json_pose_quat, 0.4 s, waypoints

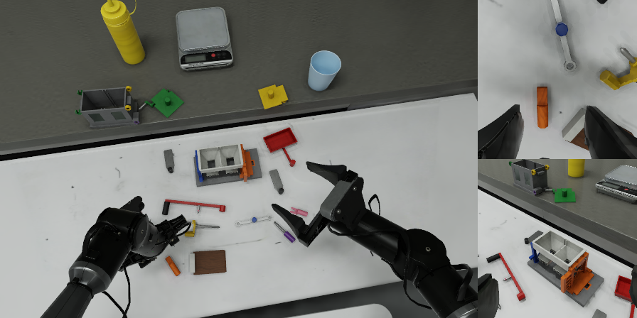R 318 -130 231, 69 62 -37, 66 -75 -1, 99. L 269 159 83, -3 -6 -100, 47 -88 4, 44. Camera 161 1 794, 38 -5 -92, -14 -99 0
{"right": {"position": [0.318, -0.130, 0.231], "rotation": [0.203, -0.775, -0.290, -0.524], "gripper": 0.099}, "left": {"position": [0.269, 0.159, 0.083], "rotation": [0.026, 0.970, 0.242, -0.022], "gripper": 0.044}}

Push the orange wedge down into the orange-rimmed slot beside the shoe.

{"left": {"position": [0.251, 0.164, 0.069], "rotation": [0.016, 0.964, 0.258, -0.064], "gripper": 0.045}}
